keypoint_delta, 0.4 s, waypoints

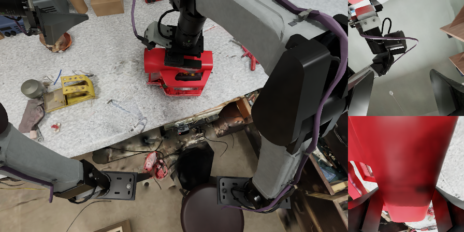R 46 438 327, -15 98 10, 4 -10 99, 68. L -208 242 341, 81 45 39, -19 -42 89, 86. Camera 543, -2 95 31, 100 2 0

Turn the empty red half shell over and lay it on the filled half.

R496535509506494524502509443 L500500500499498504501502496
